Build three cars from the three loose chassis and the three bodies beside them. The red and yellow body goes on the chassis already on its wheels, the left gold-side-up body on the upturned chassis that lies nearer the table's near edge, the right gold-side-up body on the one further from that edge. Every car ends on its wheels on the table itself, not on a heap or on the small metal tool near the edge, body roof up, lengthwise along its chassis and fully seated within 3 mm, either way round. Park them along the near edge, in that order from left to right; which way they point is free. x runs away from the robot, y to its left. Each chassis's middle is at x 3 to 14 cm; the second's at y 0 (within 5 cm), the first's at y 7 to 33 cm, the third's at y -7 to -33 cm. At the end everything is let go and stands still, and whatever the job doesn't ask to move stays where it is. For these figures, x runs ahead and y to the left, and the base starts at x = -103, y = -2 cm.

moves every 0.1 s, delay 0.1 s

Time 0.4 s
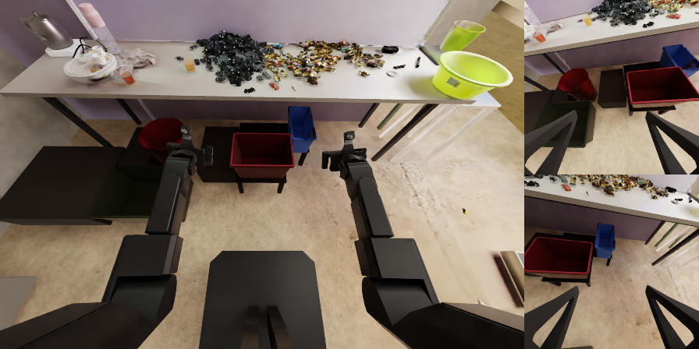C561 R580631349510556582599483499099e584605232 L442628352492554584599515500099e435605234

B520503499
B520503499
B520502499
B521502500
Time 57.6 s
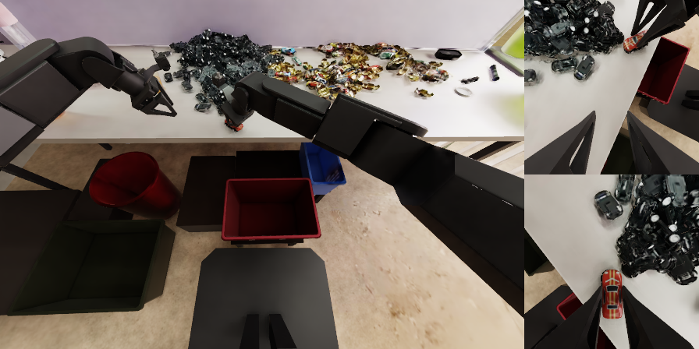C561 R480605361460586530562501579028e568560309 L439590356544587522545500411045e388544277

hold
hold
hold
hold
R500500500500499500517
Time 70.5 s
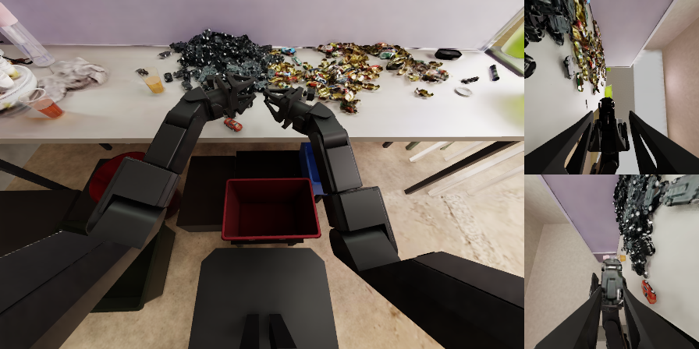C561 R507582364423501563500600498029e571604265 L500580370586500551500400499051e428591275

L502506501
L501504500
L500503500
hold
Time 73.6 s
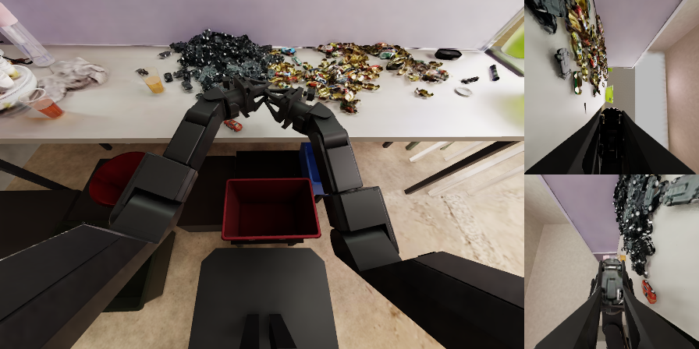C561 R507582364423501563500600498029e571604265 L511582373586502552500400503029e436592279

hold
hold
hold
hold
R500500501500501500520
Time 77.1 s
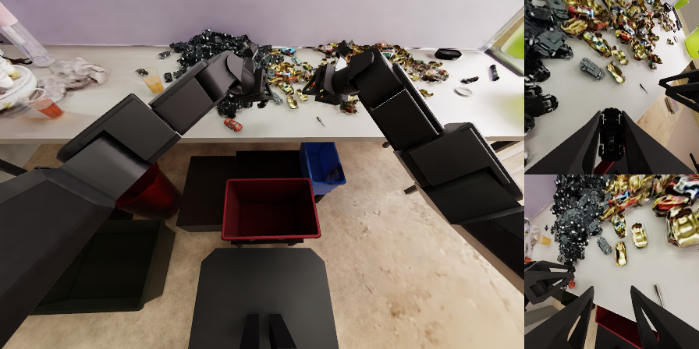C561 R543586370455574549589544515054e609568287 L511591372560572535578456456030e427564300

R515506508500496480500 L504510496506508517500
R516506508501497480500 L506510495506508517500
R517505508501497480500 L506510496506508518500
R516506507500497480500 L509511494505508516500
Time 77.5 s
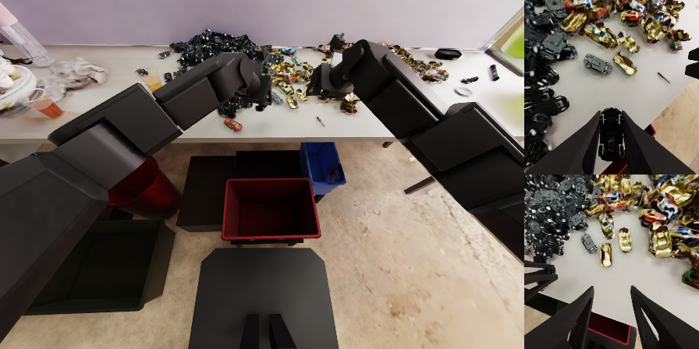C561 R547587373474584548596517522054e610560293 L509595371543582537582481446030e429558304

R517505509500497481500 L510512495505508515500e514496507
R511504506500498489500 L513516494504507511500e515502505
R508504503500501496500 L517518493502505506500
R506504500 L512516495501503505500
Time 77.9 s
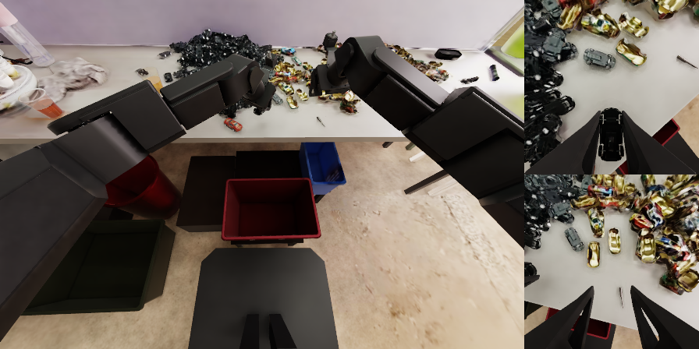C561 R550588375485586548597502525054e609555296 L509599371533586540580497440030e430556305

R505504500 L510515496499502502500
R505503500e503493501 L511514497
R505503500e504491502 L511514496
R504500500 L511516494
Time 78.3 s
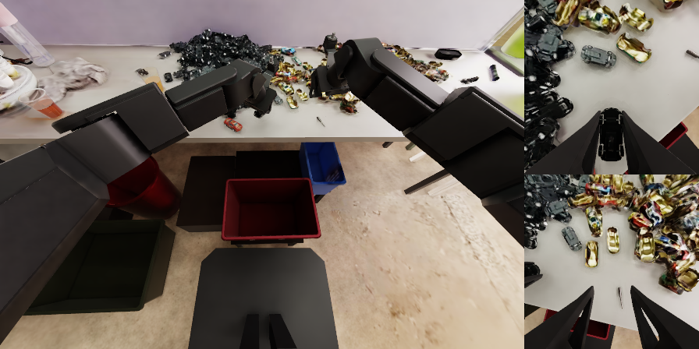C561 R551589375487587548597501525054e610554296 L509602372531586541580500440030e432556306

L511517493
L511517493
L512516494
L512513494
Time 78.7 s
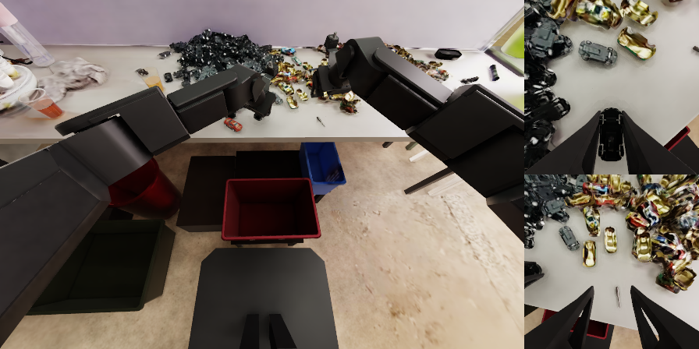C561 R552588375487587548597501524054e610553296 L509605372531586541580500440030e432557305

L512511493
Re501495502 L512509493
Re501495501 L512509493
R502500501 L512508493
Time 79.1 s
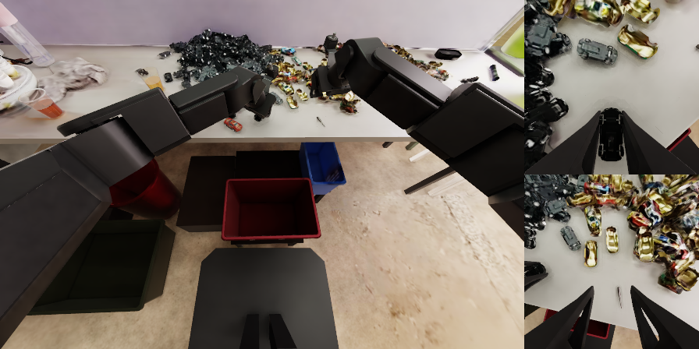C561 R551588375487587548597501524054e610552296 L509605372531586540580500440030e433558305

L512508493
L509507495
L503504498
L500502500
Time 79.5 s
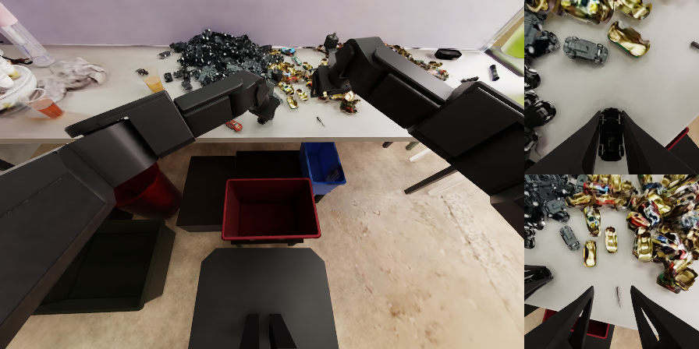C561 R552588375487587548597501524054e611551296 L512607370531586539579499438030e434559305

hold
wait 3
L500501500500500501518
L500501500500500501518
L501500500500500500511
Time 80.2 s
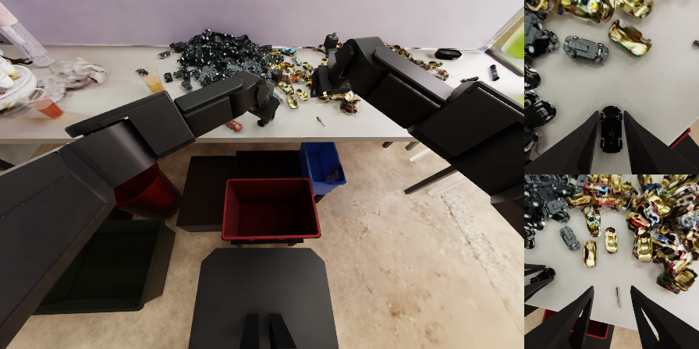C561 R552588375487587548597501524054e611551296 L512607370531587539579500438046e434559305

hold
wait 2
L500498500
L500496500
L501490500
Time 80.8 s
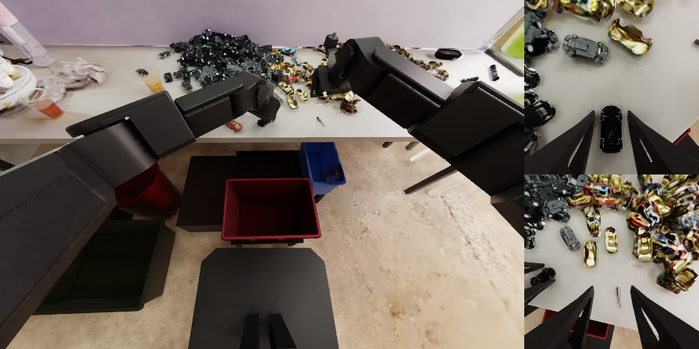C561 R551588375487587548597501524054e611551296 L512608370530587539579500439046e434558306

L501484501
L500477501
L498469501503501499500
R488504500 L487468499502501498500
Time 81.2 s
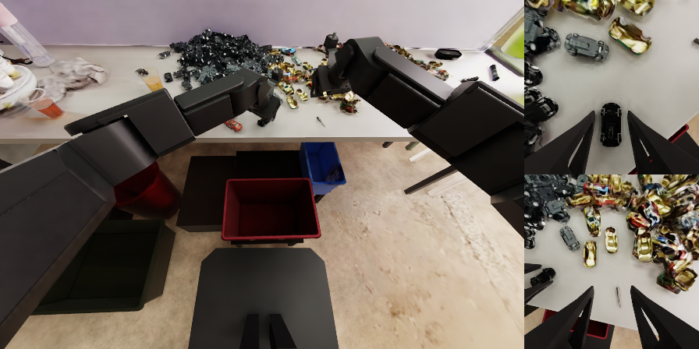C561 R552588375487587548597501524054e610551297 L512604369529588538579501438046e433557306

R475508501e483501511 L475469497
R467512503e477504514 L459475500
R468514503 L460479499
R477513503 L468482497
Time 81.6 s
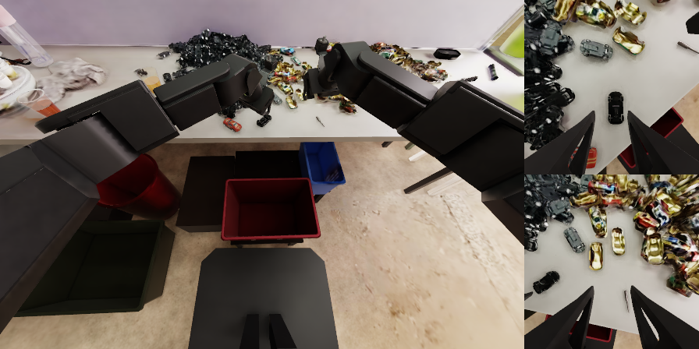C561 R543591376487586549597501524054e605552300 L502597367530588538579500438046e426554304

R487512502 L479485498
R490513504 L489489499
R491514504 L493491501
R492516503 L494492501
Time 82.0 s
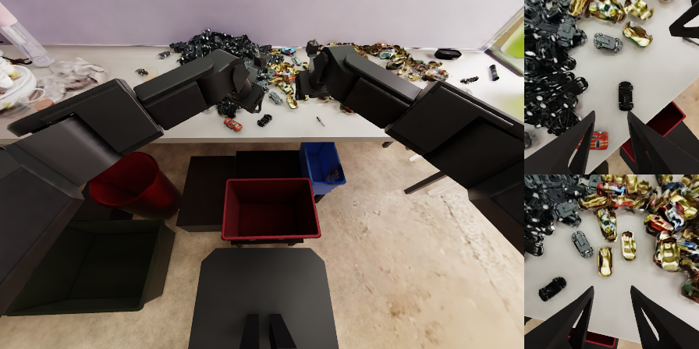C561 R540594378487586549597501523054e601553302 L499595366530587538578500438046e421553302

R492515501 L493492502
R494514501 L493492502
R494513501 L493492502
R495514501 L493494502
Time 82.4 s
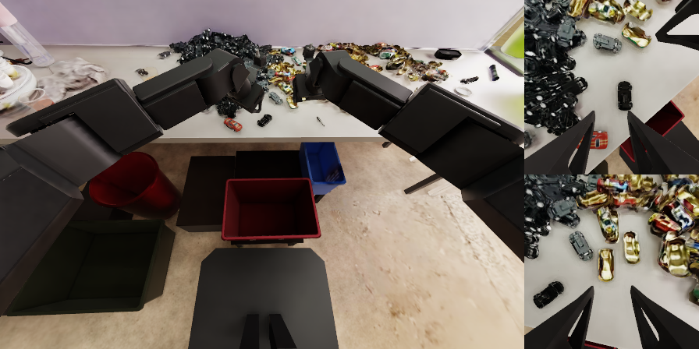C561 R539597380487586549597501523054e599554302 L498594366531587538578500438046e420553302

R495514500 L496496501
R494513500
R494510499
R494507498
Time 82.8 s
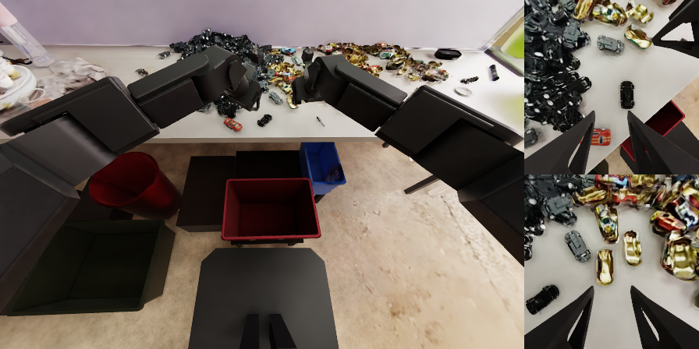C561 R539599381488586549597501523054e598555302 L497593366531587539579500438046e419553302

R495506497
R495506498
R496505498
R497503499
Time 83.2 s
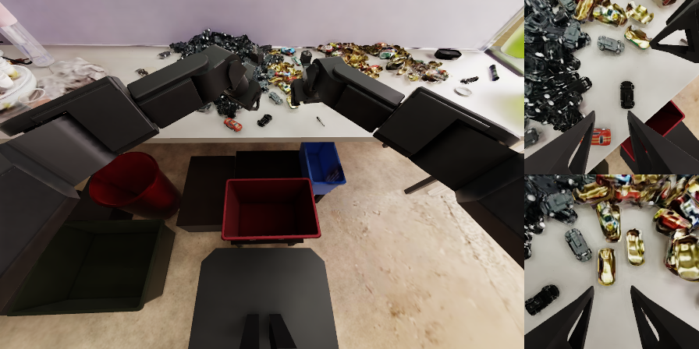C561 R538600380487587548597501524054e598556302 L497593366531587539579500438046e419552302

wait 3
R499501500
R498502501
R497503501
R496504501
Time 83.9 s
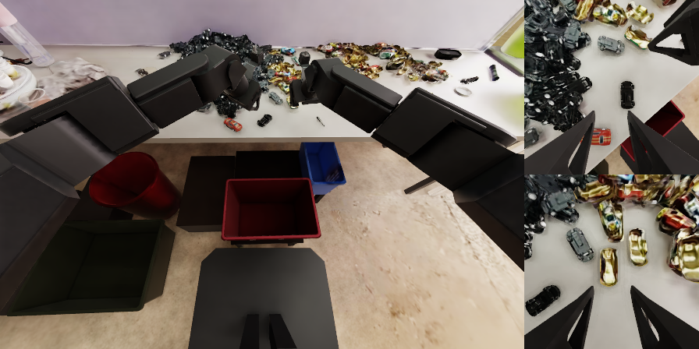C561 R537601380487587549597501524054e597556303 L497593366531587539579500438046e419552302

R496505502
R497506502
R499508503
R500510503
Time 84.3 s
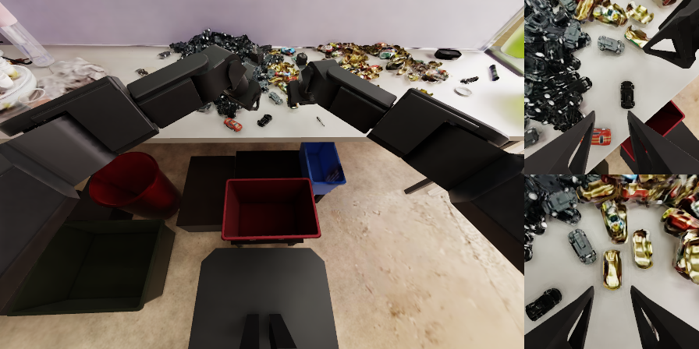C561 R535603381487586549597501524054e595557303 L497593366531587539579500438046e419552302

R500507502
R500507501
R499506502
R500507502
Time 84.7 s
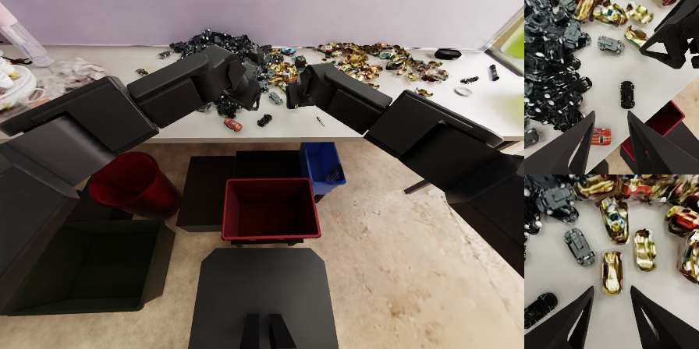C561 R535605382487586549597501524054e594557303 L497593366531587539579500438046e419552302

R500507502
R500508502
R500506501
R500504500
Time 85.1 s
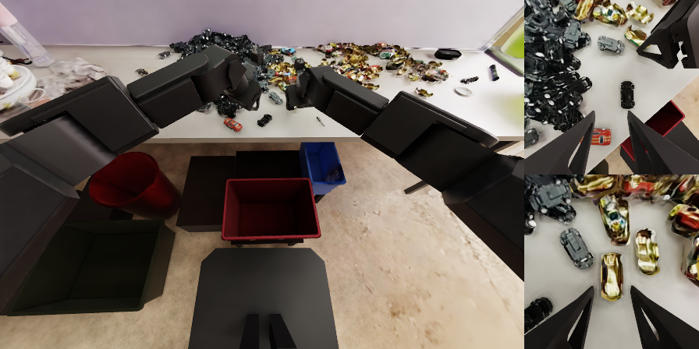C561 R535607383488586549597501524054e593558303 L497593366531587539579500438046e419552302

hold
hold
hold
R499500500499500500495
R500500500500500500495
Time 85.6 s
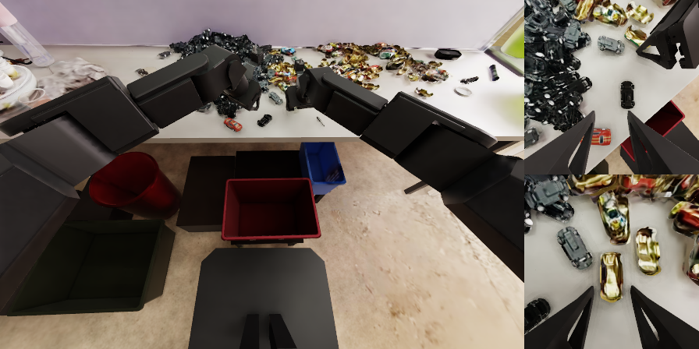C561 R535608383488587548597500524052e593558303 L497593366531587539579500438046e419552302

R500500500500500500493
R500499500500500500493
R500499501500500500493
R500500500500500500493
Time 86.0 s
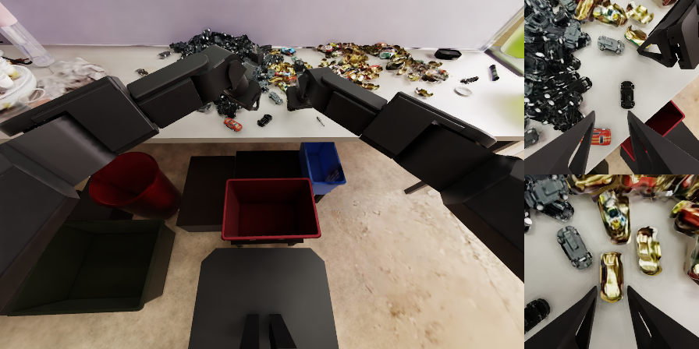C561 R535608383488587548597500524042e593558303 L497593366531587539579500438046e419552302

R500501500500500500493
R500501500500500500493
R500500500500500500493
R500501500500500500493
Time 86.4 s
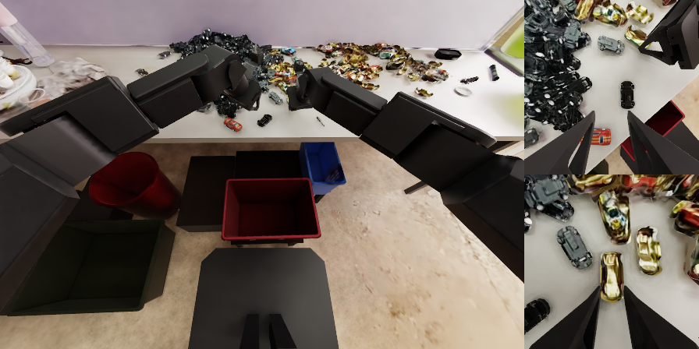C561 R535608383488587548597500524031e593558303 L497593366531587539579500438046e419552302

R500501500500500500493
R500500500500500500493
R500500500500500500495
R500501500500500500507
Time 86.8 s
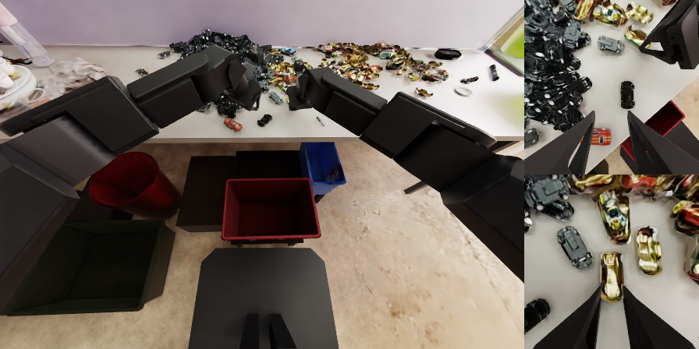C561 R535608383488587548597500524030e593558303 L497593366531587539579500438046e419552302

R500498500 L501500500499499496505
R500494500 L502499500498497492505
R500486499 L501500499496495488500
R499478499500500502500 L501505496493494485500
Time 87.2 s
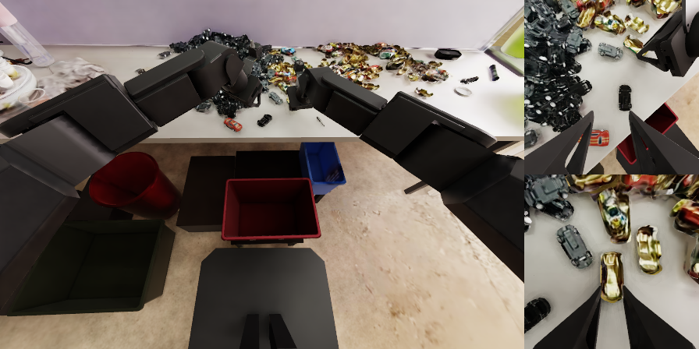C561 R535607382488588547597501523030e593558303 L499589367539584538580490441051e418554300

R496472499501500507500 L500507495493494484500
R499473497500501510500 L500504497494494484500
R500476495499503514500 L499504498494493484500
R497479492499503518500 L500503497493493484500
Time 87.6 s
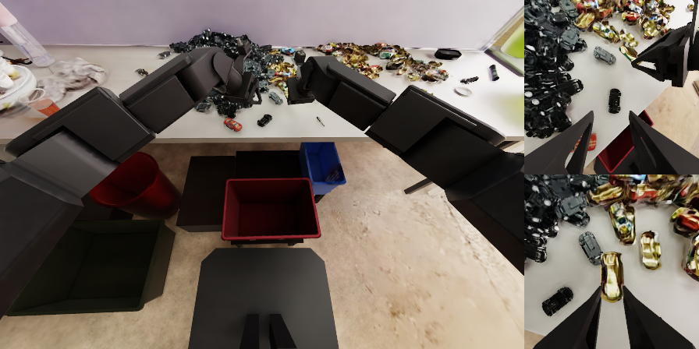C561 R532598380478586545596512523030e595558302 L500588366555575536579466449051e416560296

R495482490499503519500 L501504496493494484500
R497486488498503519500 L501504497494494484500
R497485490498503519500 L501504497493494484500
R498484492499504519500 L502505497493494483500e505527484
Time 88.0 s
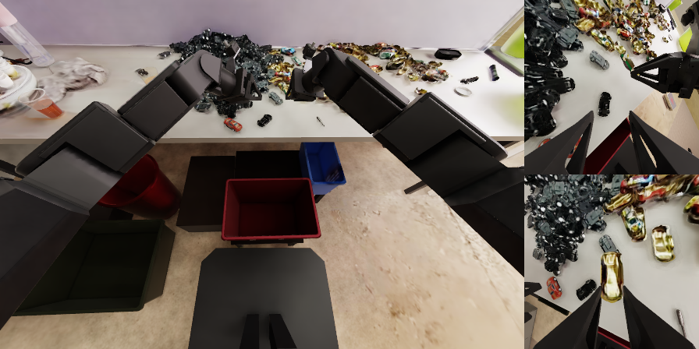C561 R528592376457579543590538520030e599563298 L500586365569563535572444459051e415567291

R499487492498504519500 L503504498493493483500e508528484
R500491492498503518500 L507505496492494482500
R502492494498504518500e500527481 L514503495493495482500
R501493494498504519500e498528480 L513503496493495482500
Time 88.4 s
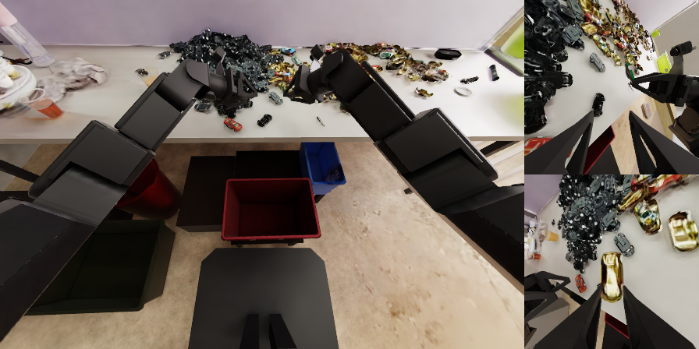C561 R527589372440568543579560514030e600571292 L498585366579548538560425471051e416575285

R497493494498503520500 L511504496493495483500
R493492492498502519500 L510504496493494483500
R495491494498503520500 L512503496493495482500
R496492494498503520500 L512504495492495482500
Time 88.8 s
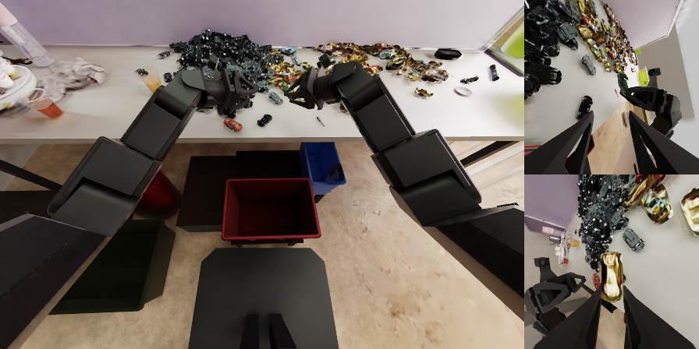C561 R524586369425551543559580509030e599580285 L499583365585532542542411481051e419582280

R497494494497504519500 L511504496492495482500
R498493494498504519500 L510503496493495482500
R497492493498503519500 L511504496493495482500
R498494493498503519500 L512504496492495482500e528526482
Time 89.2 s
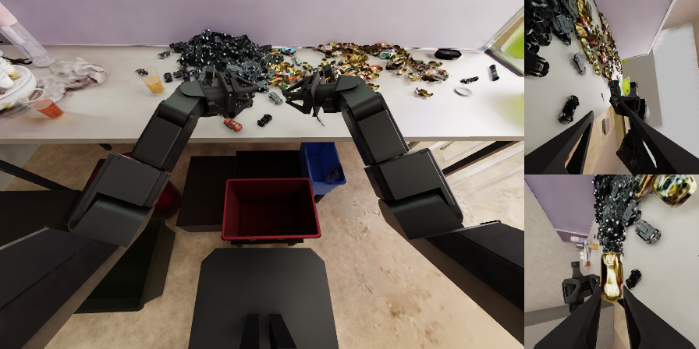C561 R522585366416532544537593503030e595588278 L500581365587514547520402491051e424589275

R498493494498504519500e480524480 L515505497493496485500e529523486
R498494494497504519500e478523480 L519503498494496486500
R497493494498503519500 L522505501496498491500
R500495495498503516500 L523506501497499494500
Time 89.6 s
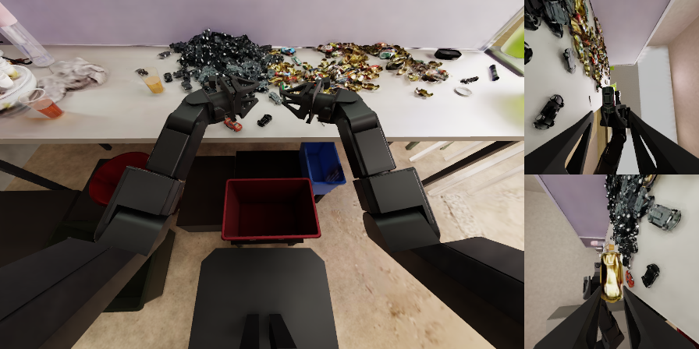C561 R519582363412511546512599500030e588596271 L504579365586502551504400496051e431595272

R503497497498503512500 L521508502497500496500
R504498500499502506500 L519510502497501498500
R504499501500502503500 L517511502497500499500
R505498502 L517508502
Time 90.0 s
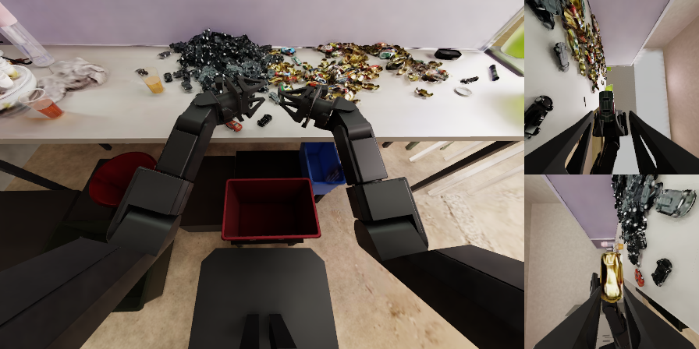C561 R519582362412503547502600498030e585599268 L507580366585500553501400498051e435596272

R504499502 L518505502
R504499501 L517505502
R504499501 L518506502
R503500501 L517507500
